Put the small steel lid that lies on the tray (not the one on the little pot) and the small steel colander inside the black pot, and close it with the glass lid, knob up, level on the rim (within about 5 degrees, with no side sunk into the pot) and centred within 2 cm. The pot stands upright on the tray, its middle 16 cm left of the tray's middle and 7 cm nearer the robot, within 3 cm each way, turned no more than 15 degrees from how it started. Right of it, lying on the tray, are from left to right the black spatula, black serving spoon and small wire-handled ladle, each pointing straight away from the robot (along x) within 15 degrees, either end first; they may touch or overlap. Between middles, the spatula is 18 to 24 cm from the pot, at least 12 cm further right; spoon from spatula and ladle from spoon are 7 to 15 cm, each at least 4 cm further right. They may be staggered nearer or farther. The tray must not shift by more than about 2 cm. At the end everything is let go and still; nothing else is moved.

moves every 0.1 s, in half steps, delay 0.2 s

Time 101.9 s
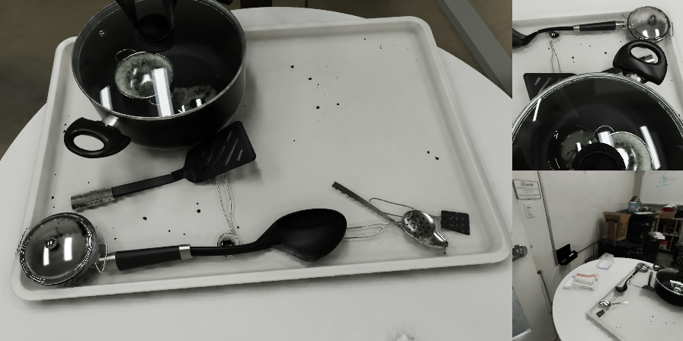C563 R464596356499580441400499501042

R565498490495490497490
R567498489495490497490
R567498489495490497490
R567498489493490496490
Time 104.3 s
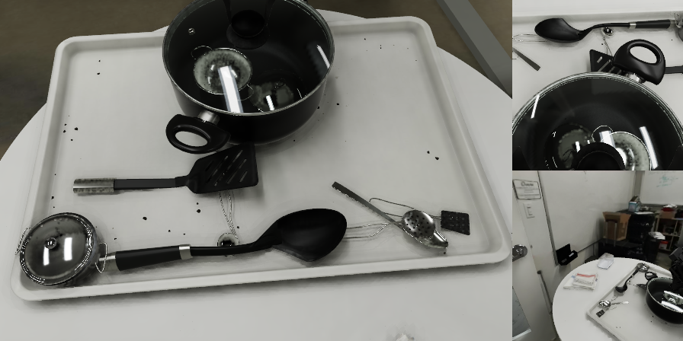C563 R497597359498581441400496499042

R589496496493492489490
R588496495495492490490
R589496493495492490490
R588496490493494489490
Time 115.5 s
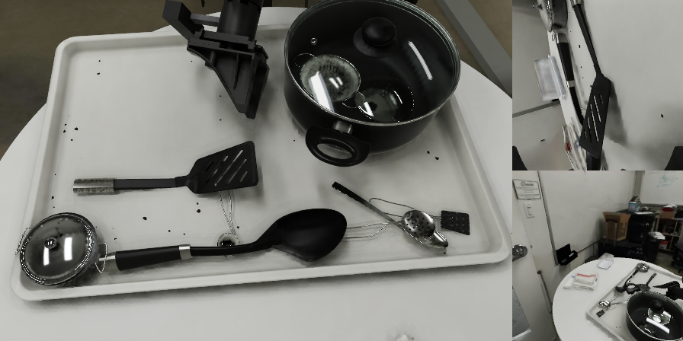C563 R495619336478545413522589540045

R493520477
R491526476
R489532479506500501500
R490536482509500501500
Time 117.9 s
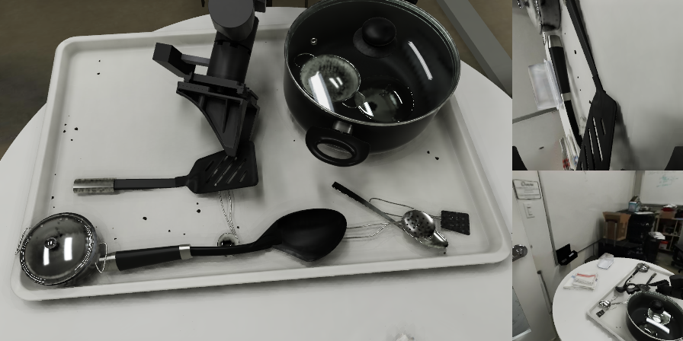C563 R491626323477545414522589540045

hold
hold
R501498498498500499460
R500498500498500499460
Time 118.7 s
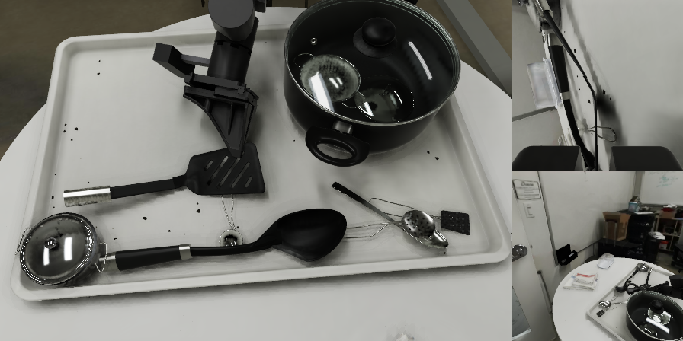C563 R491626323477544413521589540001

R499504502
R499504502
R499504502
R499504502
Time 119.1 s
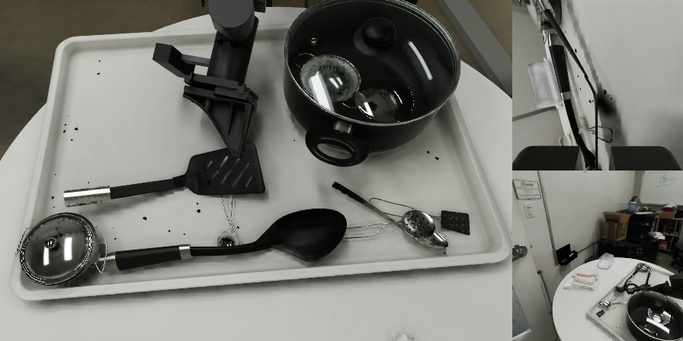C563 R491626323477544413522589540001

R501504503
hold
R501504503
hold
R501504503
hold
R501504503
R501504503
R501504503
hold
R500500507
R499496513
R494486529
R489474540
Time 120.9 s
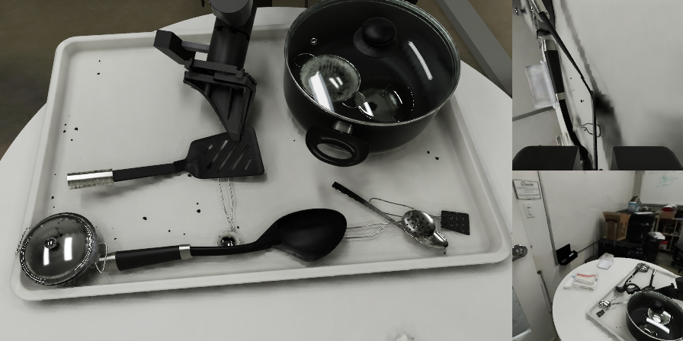C563 R489626333479547414523588542002

R466424536495470501499
R480420525491460499499
R493416515489448498499
R503410511488440497499
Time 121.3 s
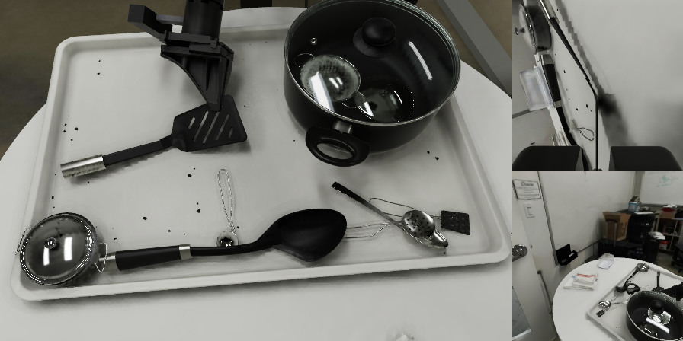C563 R481623345490553416523584550001

R508406510486436496499
R510404511483434497499
R509402512482432496499
R505402510480432497499
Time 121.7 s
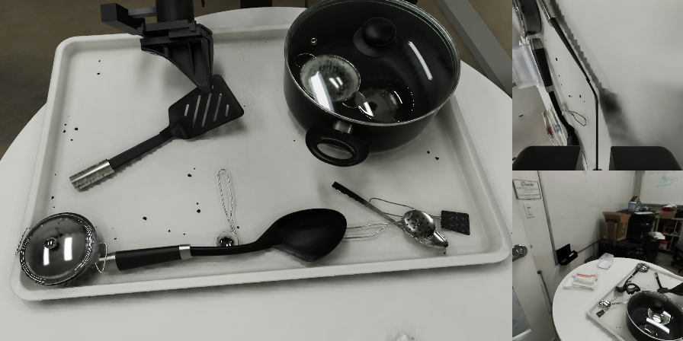C563 R480621352515555418517580557001

R506404518480432497499
R509412527480434497499
R514424542482434496499
R519436554483434494499
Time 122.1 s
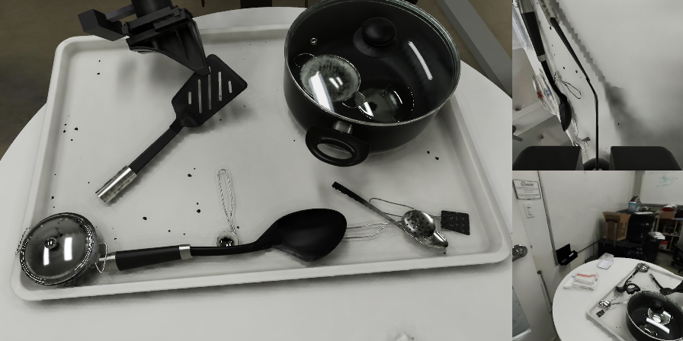C563 R479617358540553425506580560001

R518444563483434494499
R517452569483434494499
R518462574484436492499
R520476582487436490499
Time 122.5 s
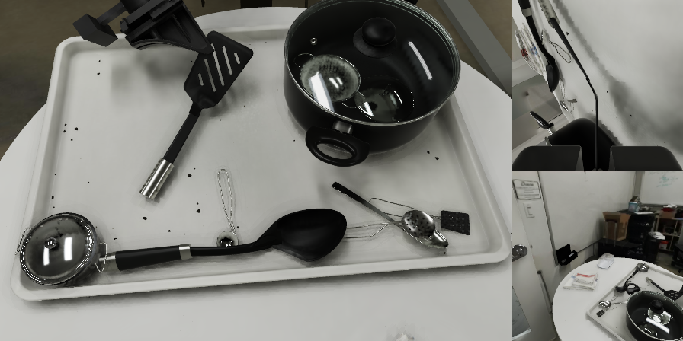C563 R480614367562550439492581559001

R526492588491442488499
R527496587495448485499
R523486566494464487499
R514486539489476491499
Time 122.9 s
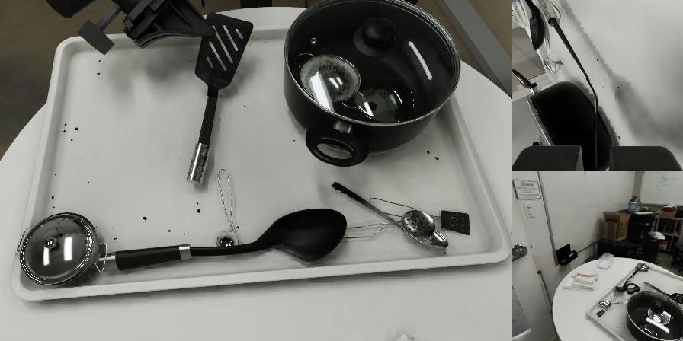C563 R482616377576548456482581556001

R504490516487484494499
R497494501487490499499
R494500491486494501499
R494498491487498502499
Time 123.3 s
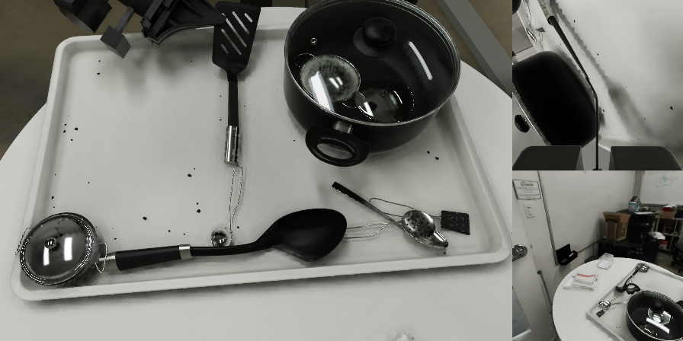C563 R484618383583544464480582554001

R493502489490498501499
R491506488492500502499
R491504488491500504499
R491504488492500505499
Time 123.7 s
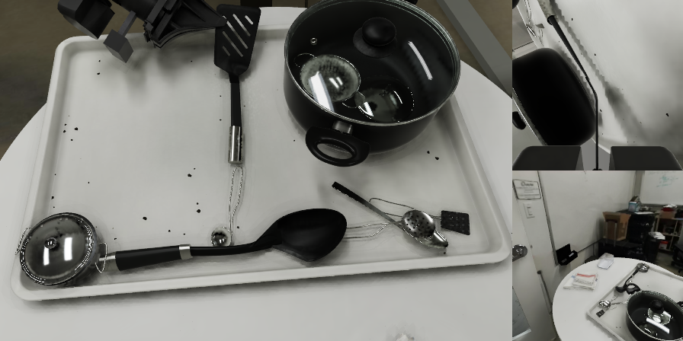C563 R485620383584542464480583552001

R491506488492500505499
R491506488492500505499
R488504488492498505499
R489500487493498507499
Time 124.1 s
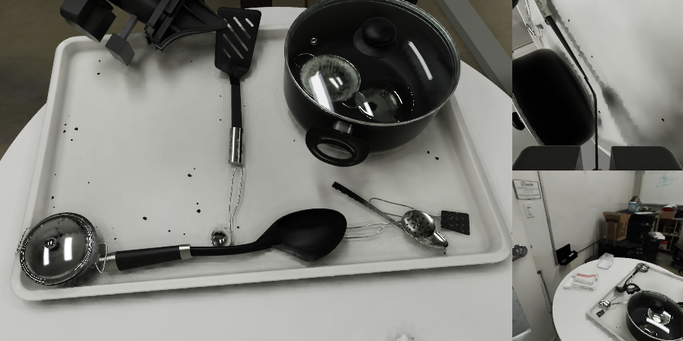C563 R485621384584541464481583552001

R489496487493498507499
R490494489494500506499
R490494489494500506499
R490494489494500506499
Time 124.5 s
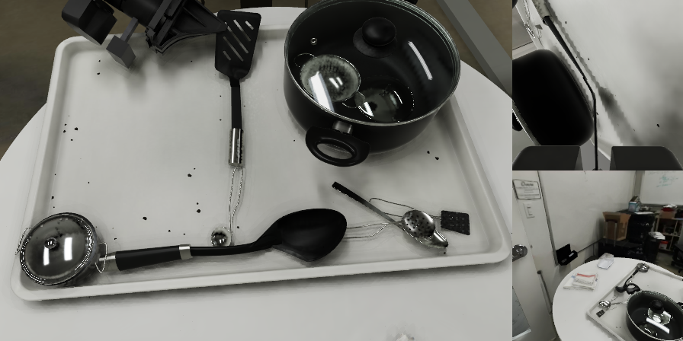C563 R485621383584541464481584551001

R490494489494500506499
R490494489494500506499
R492494490495500504499
R494492491
R493492493
R494492494
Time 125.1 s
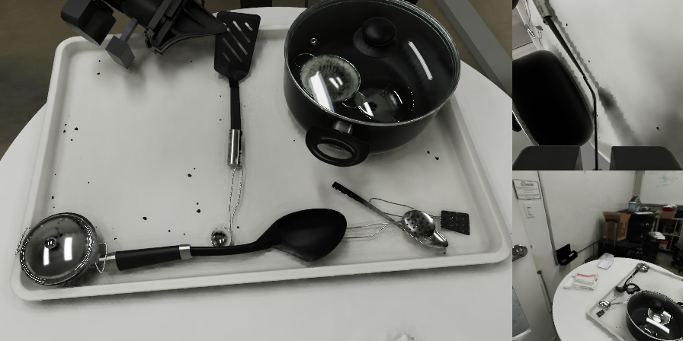C563 R484622383583542464480584550001

R494492494
R496492495
R498492496
R499492497
R499494497
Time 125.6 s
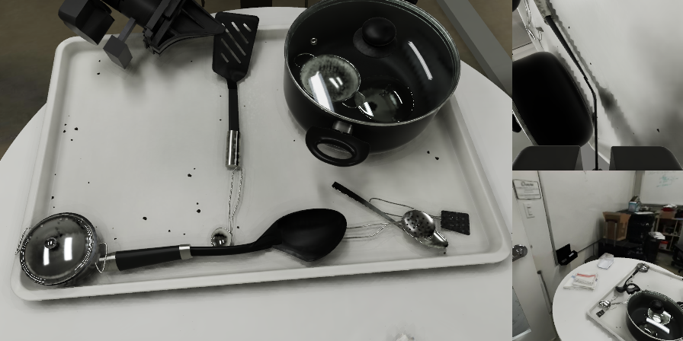C563 R484621382583542463479584549001

R502498501
hold
hold
R502500501501500498529
R502500501501500498529
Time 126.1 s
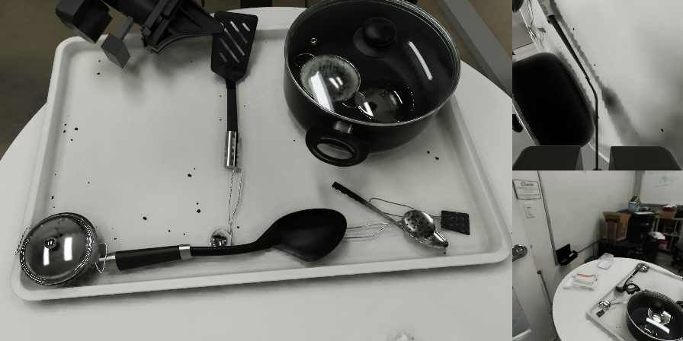C563 R483621382583542463478585549001

R502500501500500500523
hold
hold
hold
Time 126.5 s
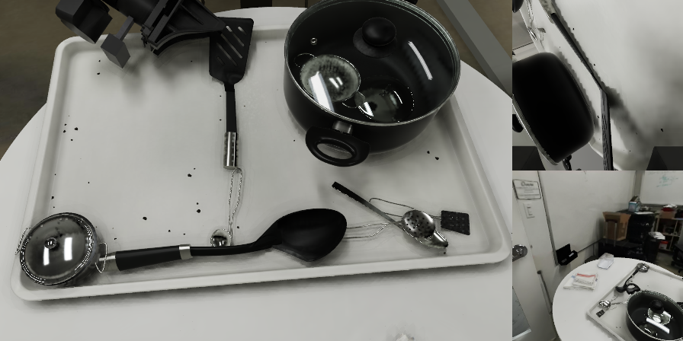C563 R483621382583542463478584549030

hold
R496496502
R491494506
R477486512
R464478518
R455462517500506500500
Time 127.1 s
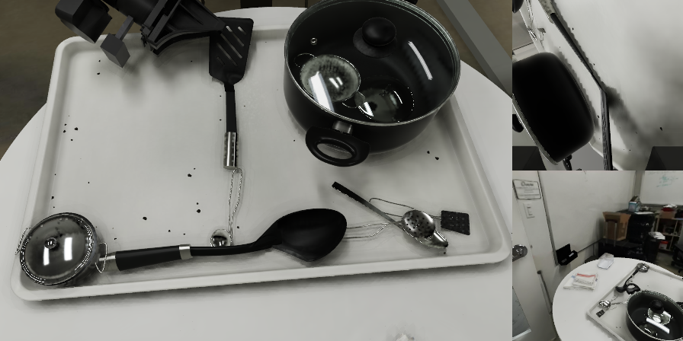C563 R482620383583542463480584550030

R455450520499510502500
R472434511499520502500
R487424499499528502500
R501436461497532505500
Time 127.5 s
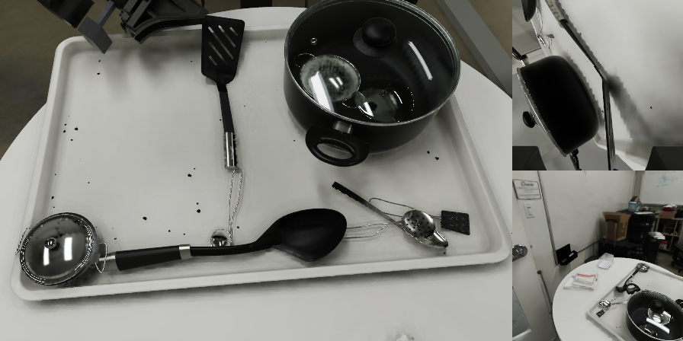C563 R476611386579542456484584552030

R501452421492534509500
R498476419490526508500
R506490410489522507500
R508500406491520506500
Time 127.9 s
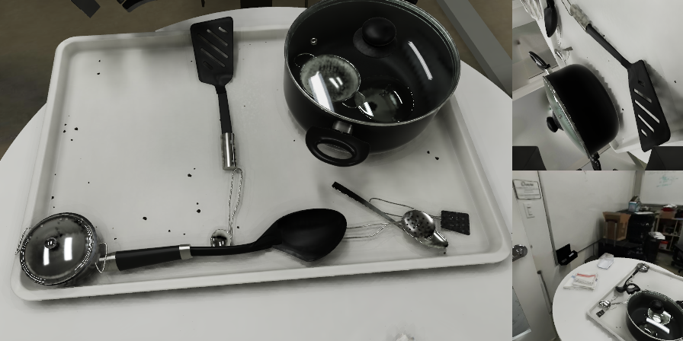C563 R476603379571545445488584552030

R511502401492520509500
R508500421495514509500
R508500418494516510500
R505500414495518511500
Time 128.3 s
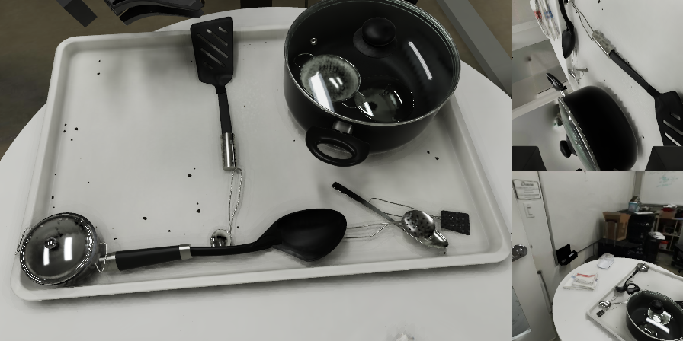C563 R479602368565545439489586550030

R507502401494522513500
R508502418494516510500
R515510418494520510500
R519522418495524511500
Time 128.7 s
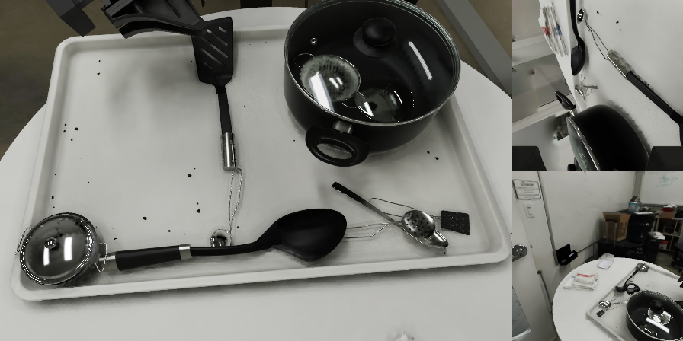C563 R481600356558546433488587548030

R525532412495528511500
R539542409497530510500
R545554410497532510500
R544562417498534508500
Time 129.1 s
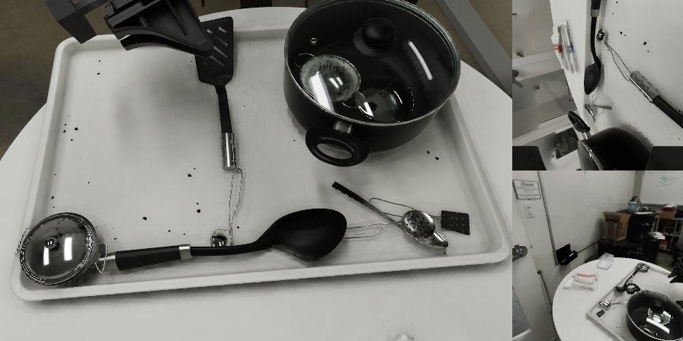C563 R486600343548546426487588546030

R528556439500528504500
R525554440499530506500
R526552434496532507500
R534554425495534509500
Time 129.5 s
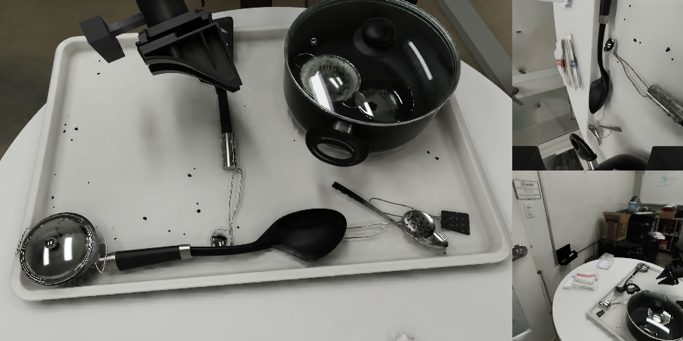C563 R493604335539547421489588546030

R533552443497526505500
R537558447499526506500
R532562444499528506500
R529566441499528506500
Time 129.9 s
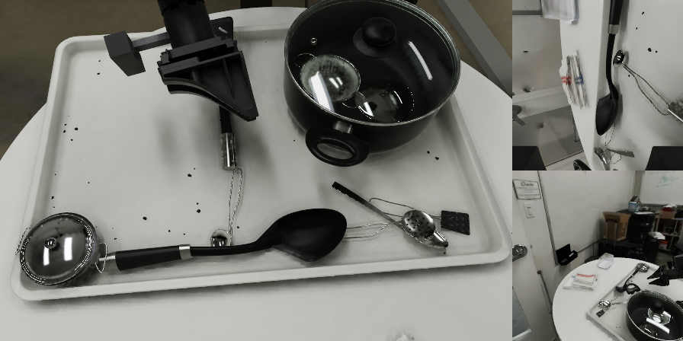C563 R500607324526545415490589544030

R528570449500524504500
R530572462503520502500
R525572471504516500500
R515568483504512500500
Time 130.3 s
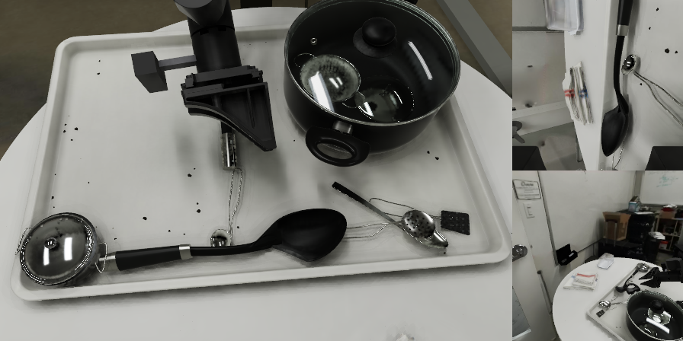C563 R505611314517542411492591542030

R512570491507508500500
R511572497509506501500
R512572500510504499500
R518574504512502500500
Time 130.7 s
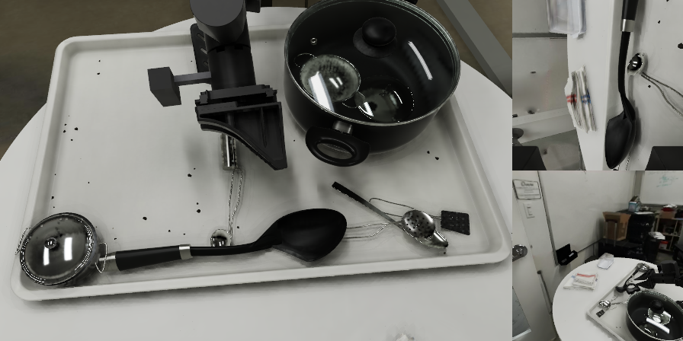C563 R506612310514540410493592540030

R521576508513500498500
R521578508513500498500
R520580510513500498500
R515576514514502499500
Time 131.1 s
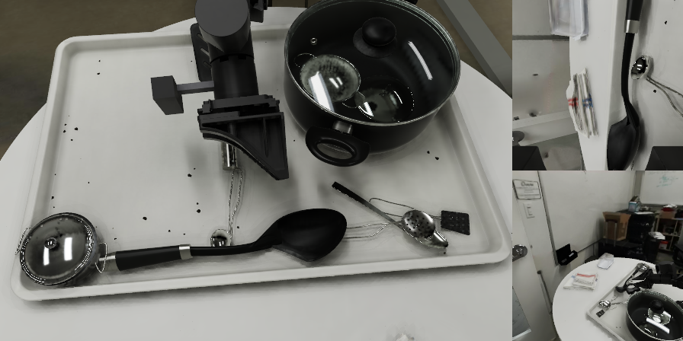C563 R507613308513539409493592539030

R515574518514500499500
R512568519514500499500
R512564519513500498500
R512564519513500498500
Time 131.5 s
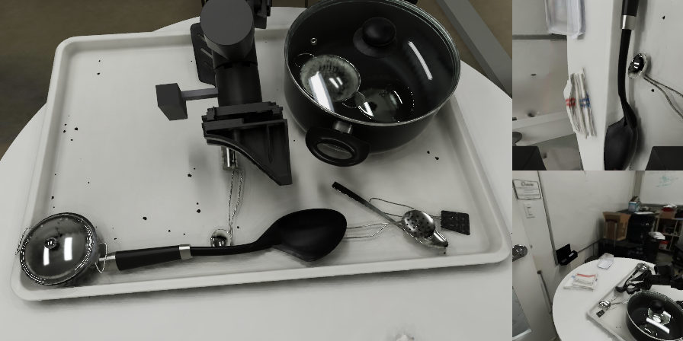C563 R508615307513540409493592539030

R512566519513500498500
R511560521513500498500
R508544517510500499500
R503518507
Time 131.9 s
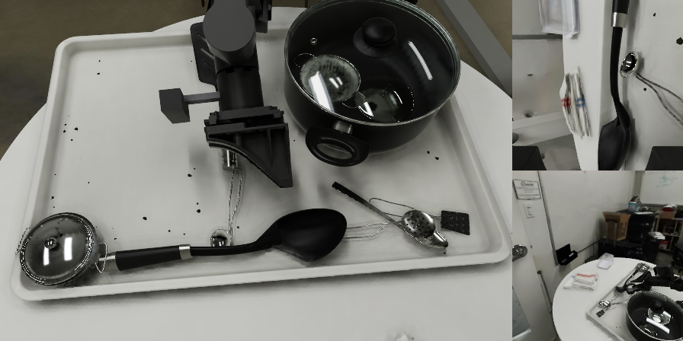C563 R509620309513543411494590542030

R498496499
R496488495
R496488495
R496488495
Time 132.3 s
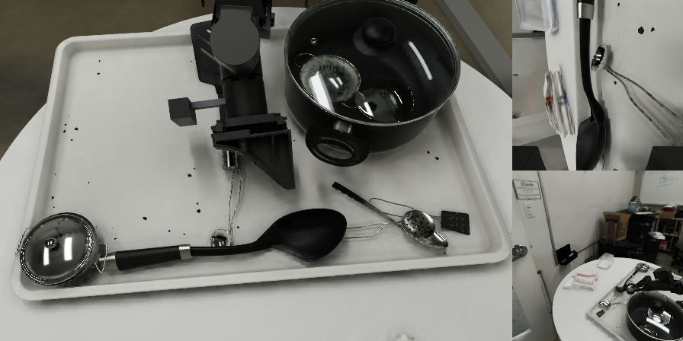C563 R510624310513546412494589546030

R496488495
R496488495
R498488496
R499488495
R500490496
R500490496
R499490497
R499492497
R499494497
R501496498
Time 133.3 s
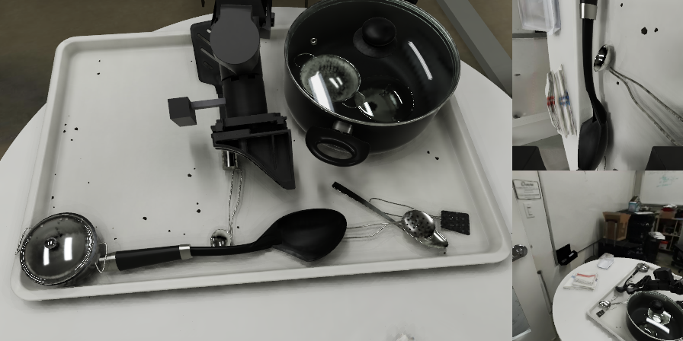C563 R510624310513545412494589545030

R501496498
R499500495500502500491
R497502489502504501491
R496510479504508500500
R496518472507510500500
R497538475512512500500
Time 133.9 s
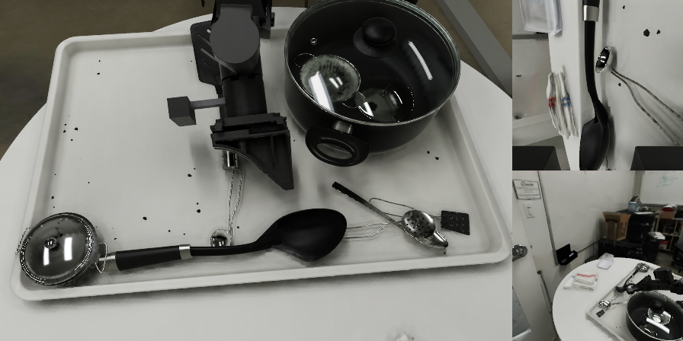C563 R509620306511543410494590542022

R501572491519512500500
R506594513526508499500
R508602521529506499500
R507594519526504499500
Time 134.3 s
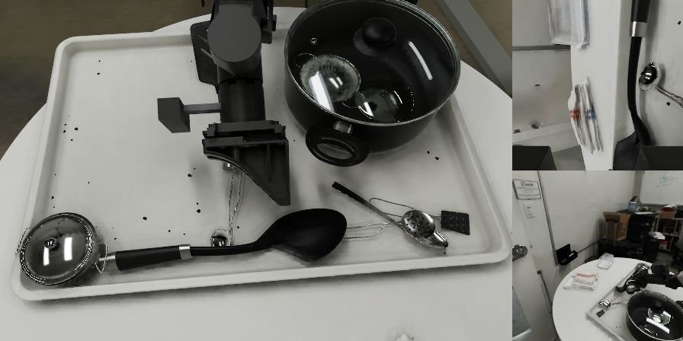C563 R508618300506541409497591540022

R506578509519502500500
R507566504514500499500
R507564507514500499500
R511566509517500499500
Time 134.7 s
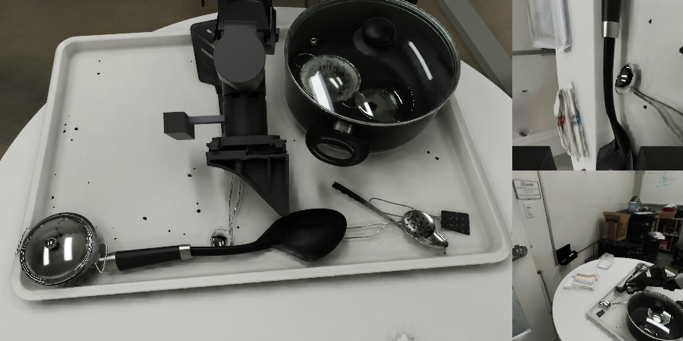C563 R507622299505543410497590543022

R511570513517500499500
R511570516517500499500
R510570522519498500500
R510568525519498500500
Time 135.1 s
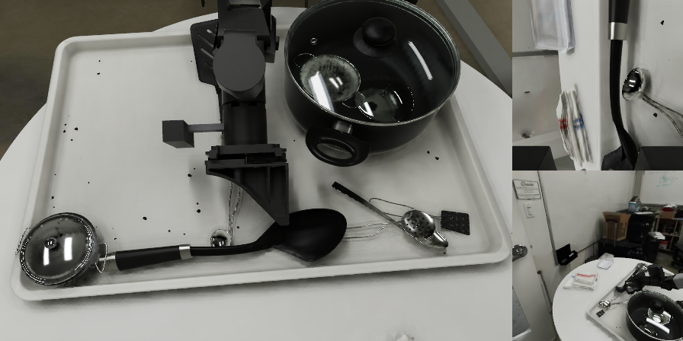C563 R507622296505542409498591542022

R510562525517498499500
R509558524514498499500
R510556522514498499500
R508552521512498500500
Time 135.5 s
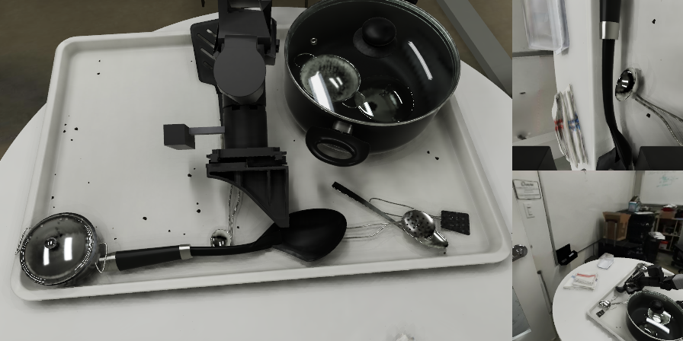C563 R507624297505544411498590544022

R508540517510498499500
R506518509
R502506504
R501506503
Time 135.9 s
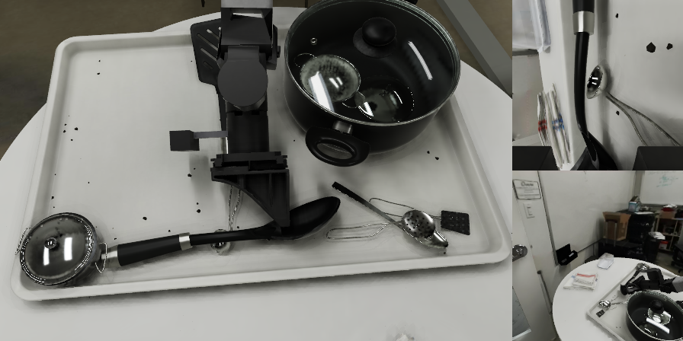C563 R508630299505549413498587549021

R501506503
R501506503
R501506503
R501506503
